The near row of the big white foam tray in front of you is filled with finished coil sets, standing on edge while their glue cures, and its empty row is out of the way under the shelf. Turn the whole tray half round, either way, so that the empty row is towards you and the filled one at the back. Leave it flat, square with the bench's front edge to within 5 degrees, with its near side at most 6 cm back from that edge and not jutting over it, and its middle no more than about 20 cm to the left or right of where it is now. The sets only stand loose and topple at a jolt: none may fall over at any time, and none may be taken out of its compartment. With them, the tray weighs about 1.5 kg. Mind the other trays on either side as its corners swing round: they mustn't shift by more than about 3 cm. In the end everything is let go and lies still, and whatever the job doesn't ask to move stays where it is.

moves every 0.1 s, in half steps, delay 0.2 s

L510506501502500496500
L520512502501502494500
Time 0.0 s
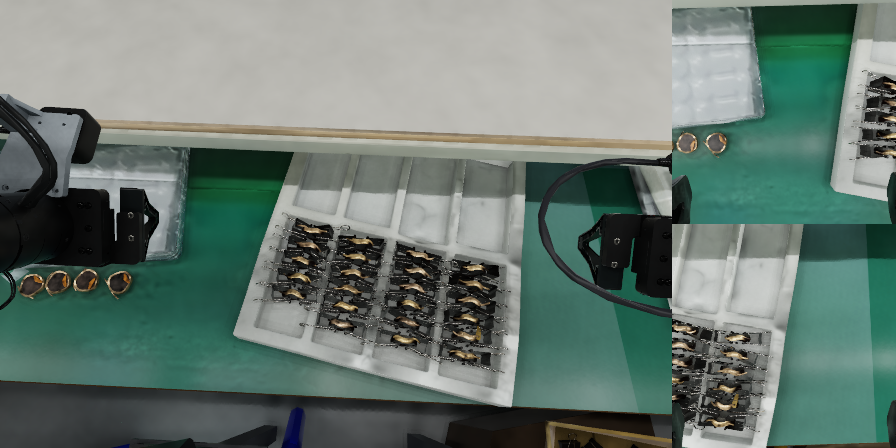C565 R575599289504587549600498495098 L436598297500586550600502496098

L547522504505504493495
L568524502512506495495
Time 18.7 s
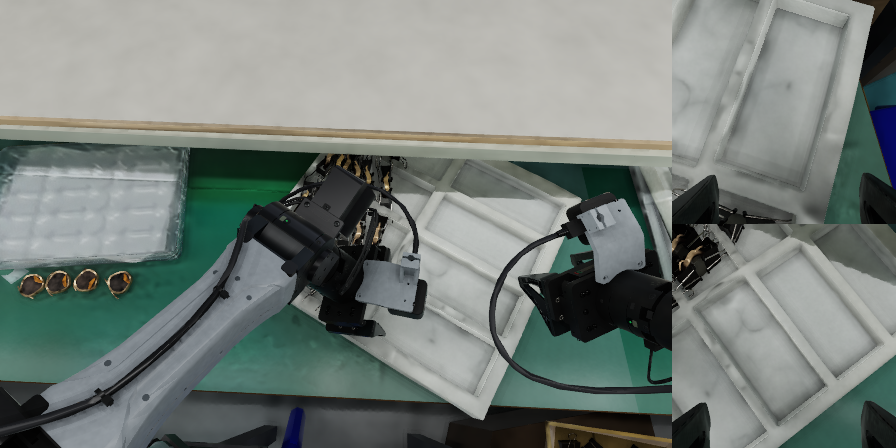C565 R562621288476582552591501541073 L513640282559580487480498402071

R459542494509466507500 L405474489501468506500
R465528493507472507500 L429474490504476504500
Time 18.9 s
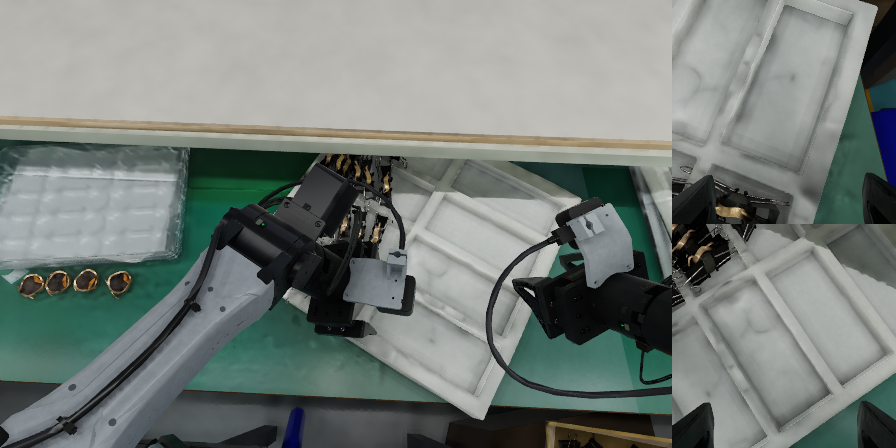C565 R560624288473581552589500546066 L508639282558581489486497401076

R465530493509472507493 L431478488502478504506
R462534497511470507493 L421484489500476504506
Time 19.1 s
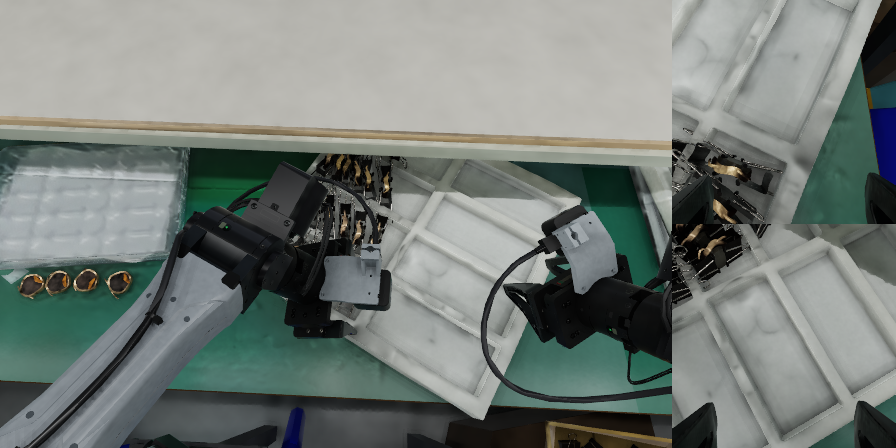C565 R558627288468580551585501552066 L502637282559581495493498400076

R457548494509466509500 L407482490500470504500
R461532494507470507500 L433482490504480502500
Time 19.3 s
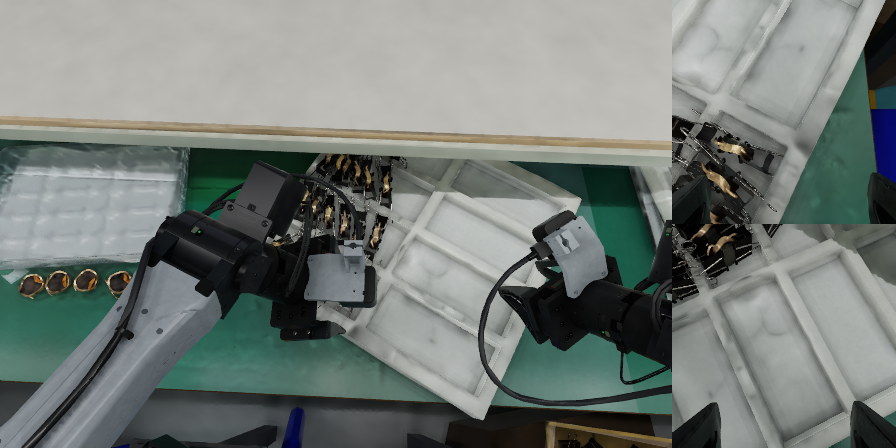C565 R557630288465579551583500556059 L496636283558581497500496400082

R457538494507470509495 L435484488504482502506
R454546498507466509495 L425488489502482502506
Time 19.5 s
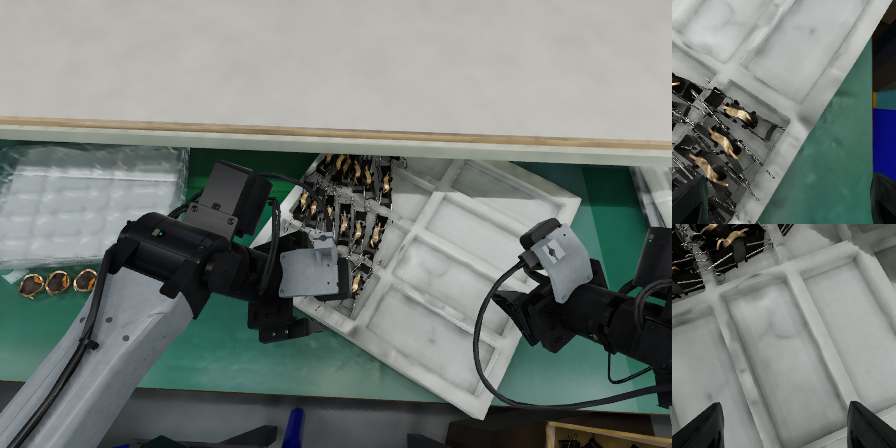C565 R555634288461578549579500562059 L490634284558581502508497400082

R449564495503464510500 L413486490504478500500
R459548494503470510500 L439486488506486499500
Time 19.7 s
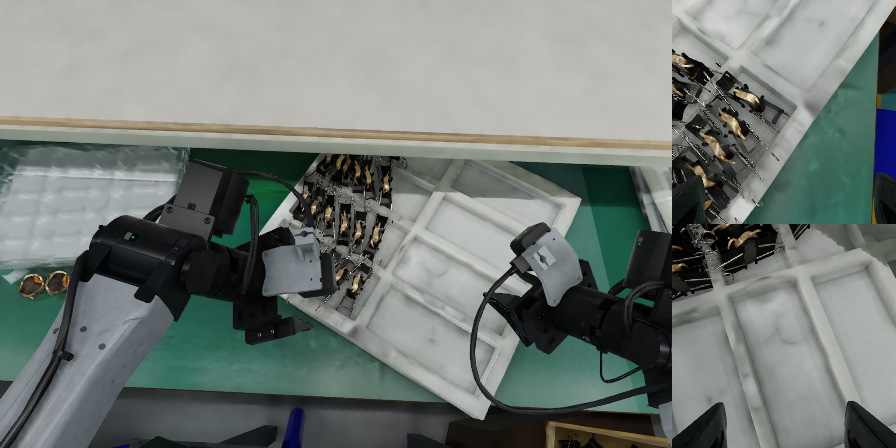C565 R552638288456576548573499568055 L482633285557582506517496401087

R457550494503472510500 L442486485506488497506
R454556498505472510500 L434488486504486498506
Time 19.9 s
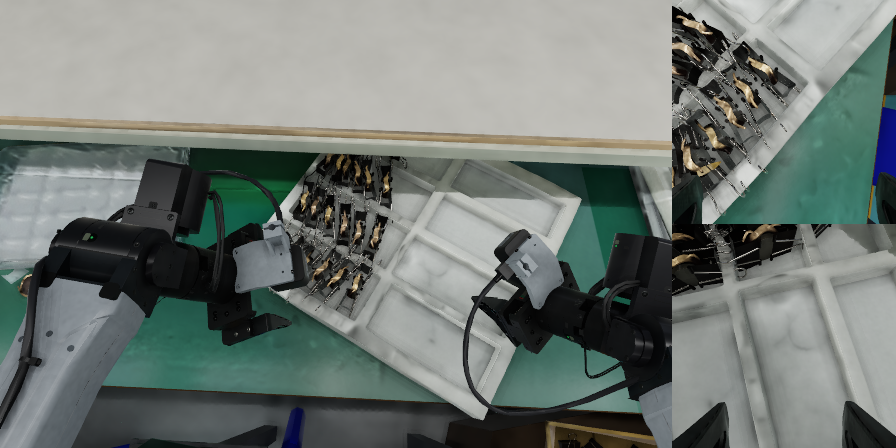C565 R550642288453576545569500572055 L477632285556582510521497402087

R447574495503470512500 L421484491506480497500
R459556490499476510500 L447484491508488497500
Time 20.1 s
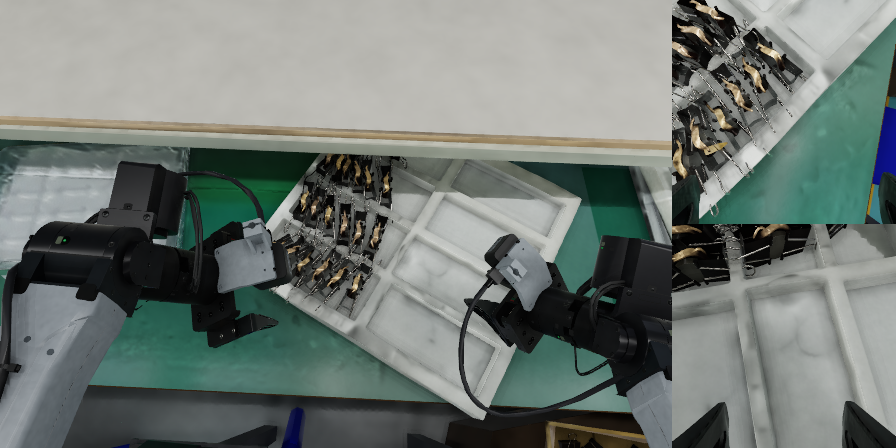C565 R548646290450574545565498576055 L471632285556582511527495404092

R465544489499482510500 L449480495510490497506
R467536495503486508500 L442476497510488497506
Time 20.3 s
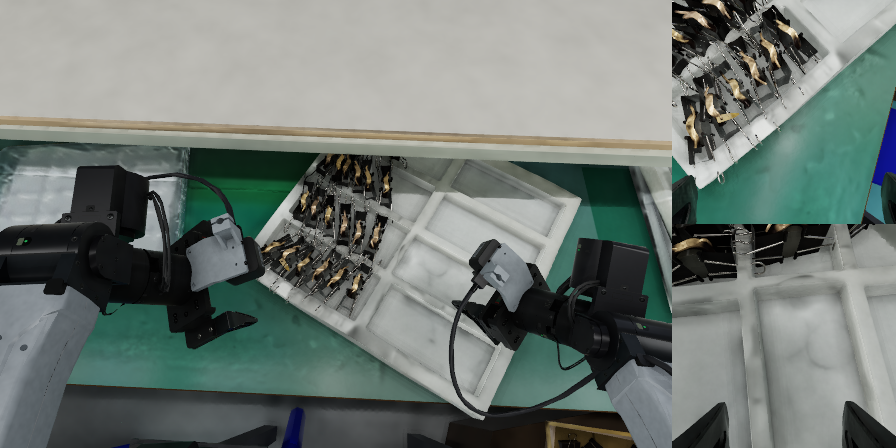C565 R545652289446574541561500580055 L465632286555582515533495406092

R465546495499486508500 L426474503512482497500
R471538491497488508500 L448478503512490497500
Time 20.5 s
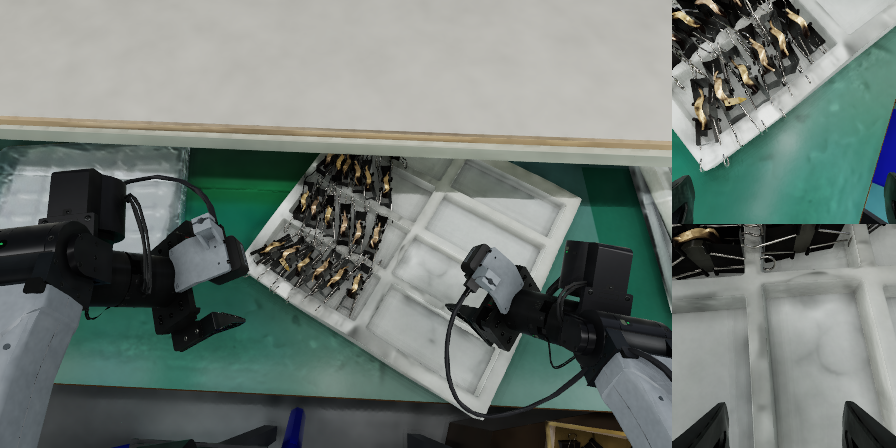C565 R544654290445572541558498581055 L459631286555581518538495408098

R477526490497492506500 L448482503510490497500
R479518490499494506500 L440482505508488497500
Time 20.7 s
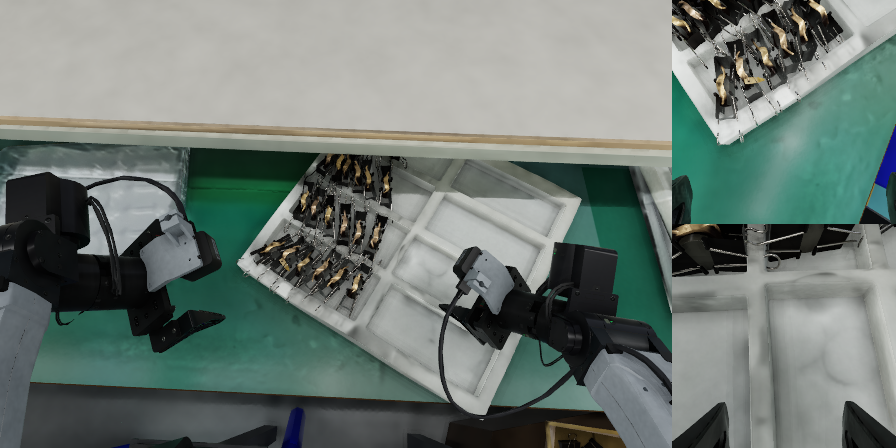C565 R542658290444573539557499583055 L453630287554581523543496410098

R479518492499494506500 L424480509508482497500
R483516490497496506500 L448484505508488499500
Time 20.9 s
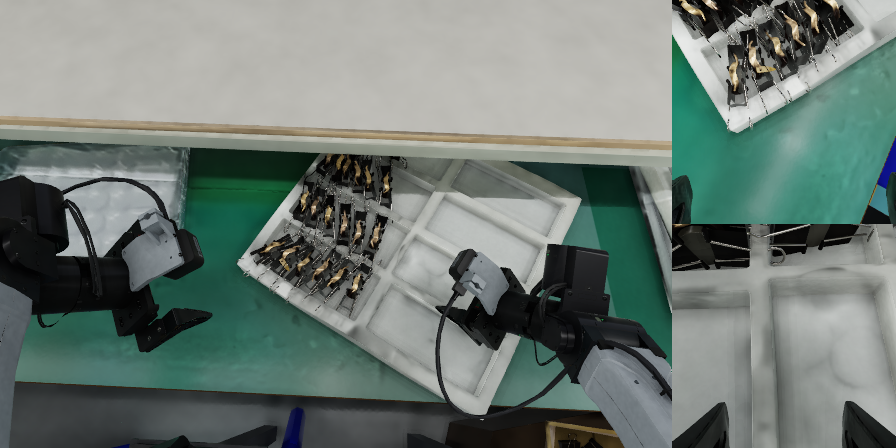C565 R542659291443572540556498583055 L448630288554580525547496412098

R485512489495496507500 L450484507510488499500
R487506491495498507500 L444482507508486499500
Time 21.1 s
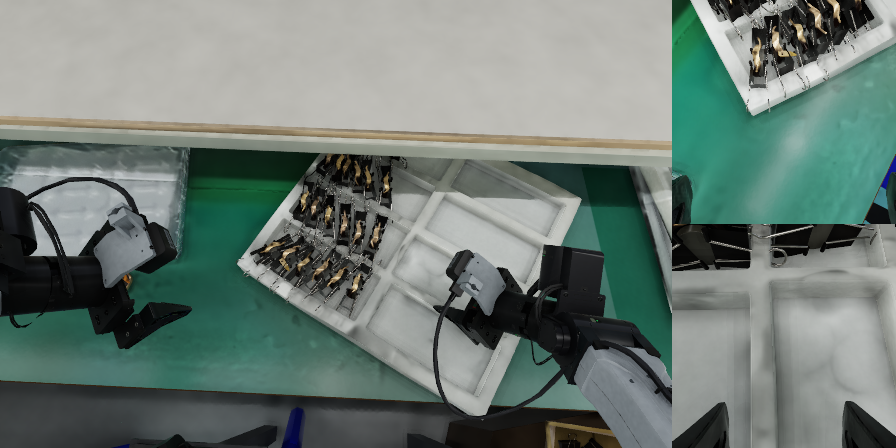C565 R541660291443572539555498583055 L441630289553580529553496415098

R487506491497498506500 L436482508508484497500
R487504493497498506500 L448484505506488497500
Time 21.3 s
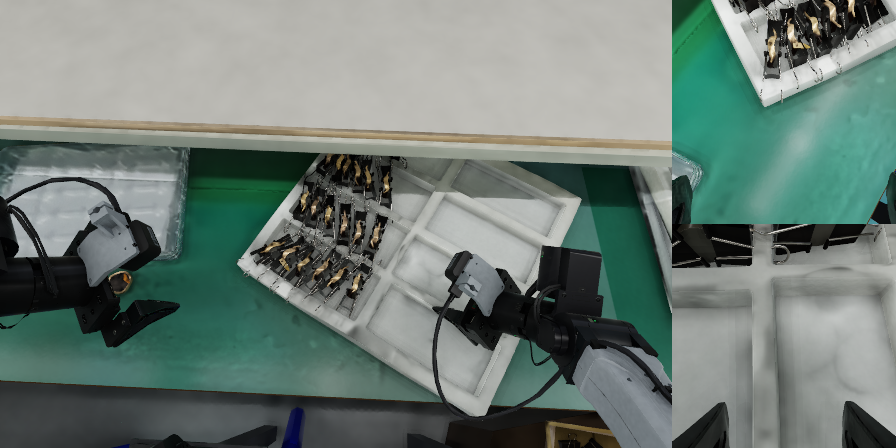C565 R541661290443572539555498583055 L436629290552579532556497417098

R487504491497496506500 L460486504508490499500
R489502493497498506500 L470484505508492499500
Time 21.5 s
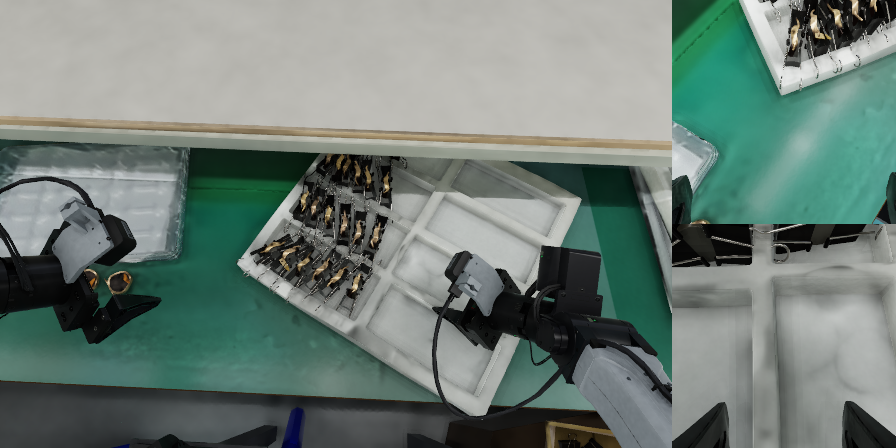C565 R541661290443572539555498583055 L430629291551579535560496420098

R491502493 L474484504506494499500
R494500497 L478484504506494499500
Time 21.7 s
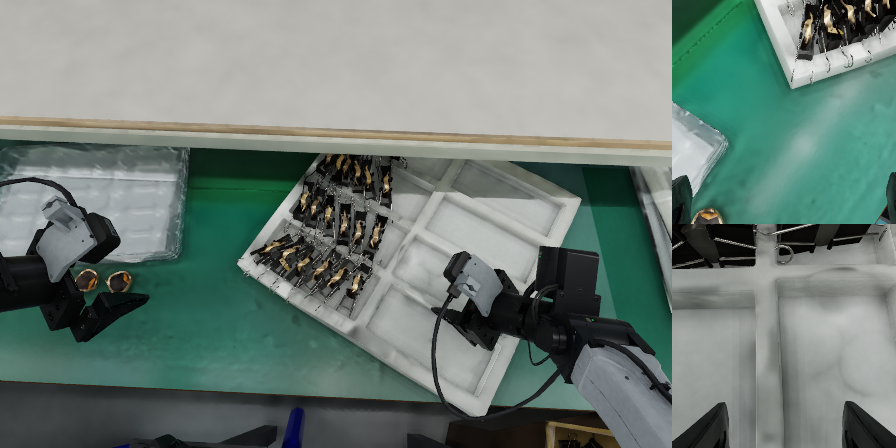C565 R540661290442572538554500584055 L427629291550578537563497422098

R498500498 L484486501504494500500
L490486499504496500500
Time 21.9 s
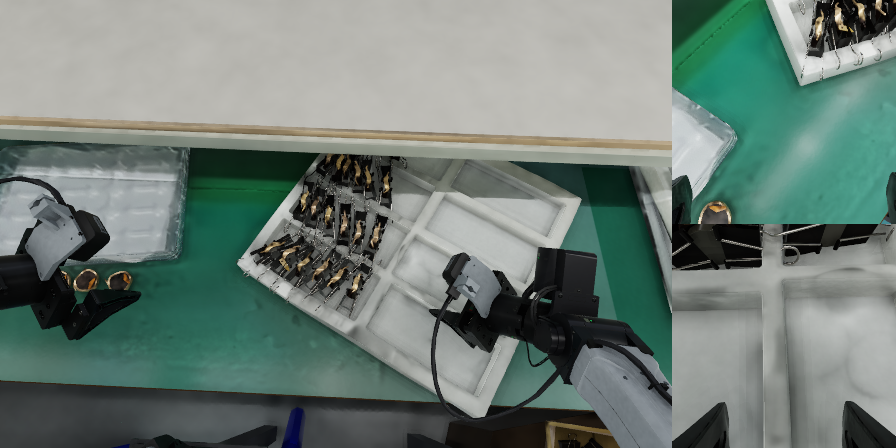C565 R539661289441571537554501584055 L424629292549578538564497423098

L490486499504496500500
L490486499504496500500
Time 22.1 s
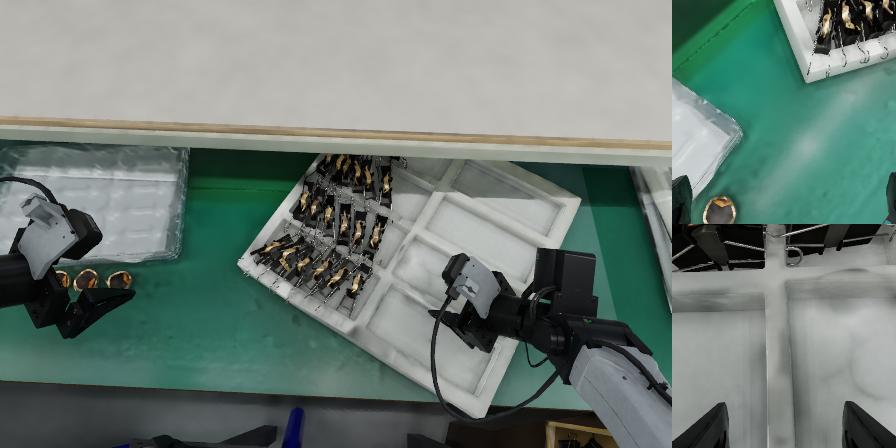C565 R539661289440571537554502584055 L422629293549578539565497424098

L490486499504494500500
L496486498504496500500
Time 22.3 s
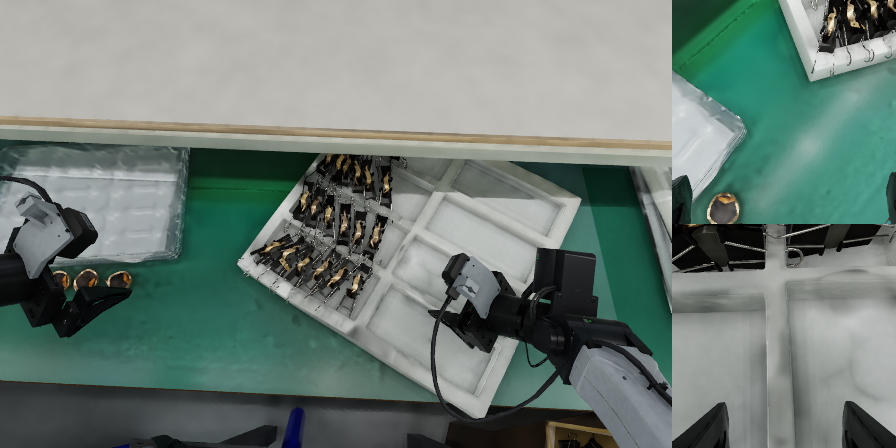C565 R539661289440571537554502584055 L421629293548578540566497425098

L500486498
L504486498
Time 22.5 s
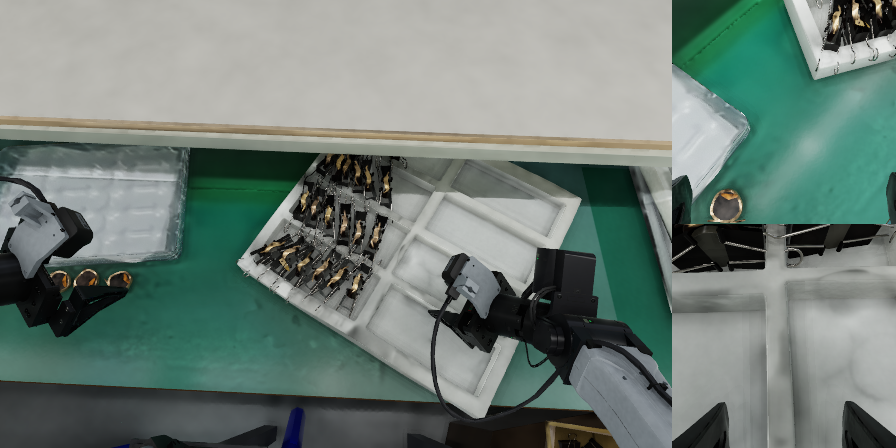C565 R539661289440571537554502584055 L420629293548578540567497426098

L504486498
L504486498
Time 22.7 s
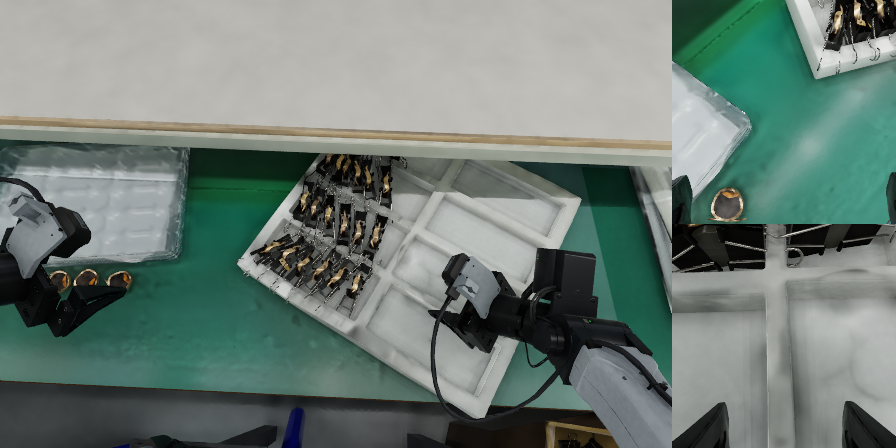C565 R539661289440571537554502584055 L420629293548578541567498426098

L504486498
L506488495
L506490495
L504490498
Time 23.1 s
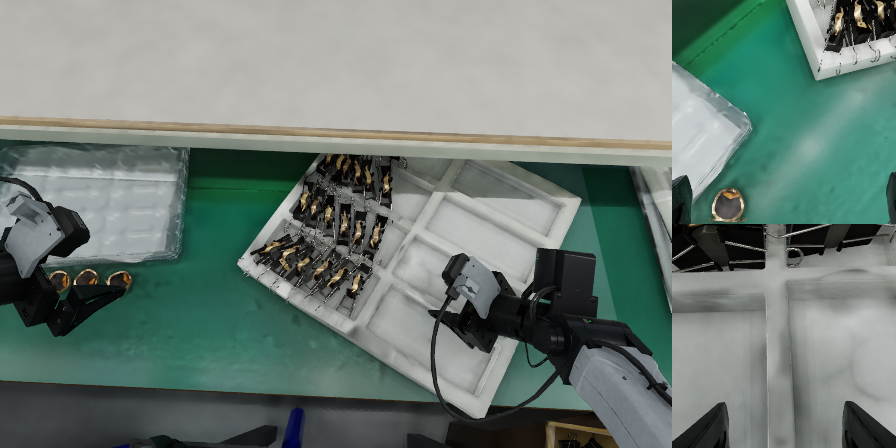C565 R539661289440571537554502584055 L420629293548577541567497426098

L504490498
L502492498
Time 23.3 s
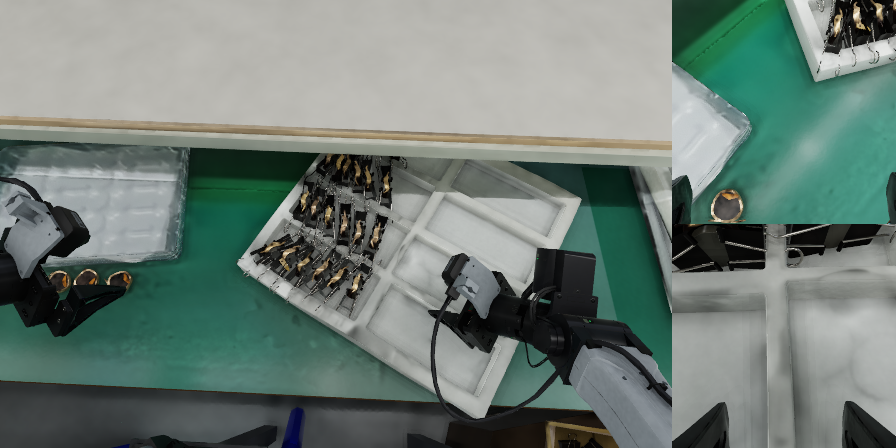C565 R539661289440571537554502584055 L420628293549577541567497426098

L502494498
hold
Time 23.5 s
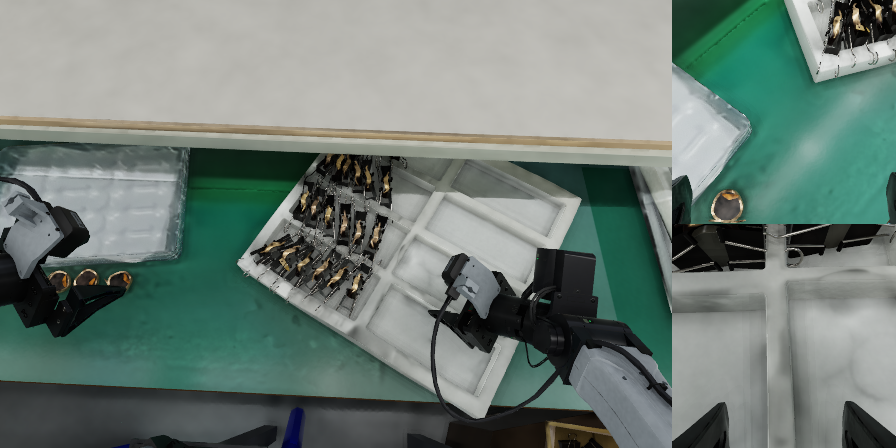C565 R539661289440571537554502584055 L420628293548577542567498426098

hold
hold
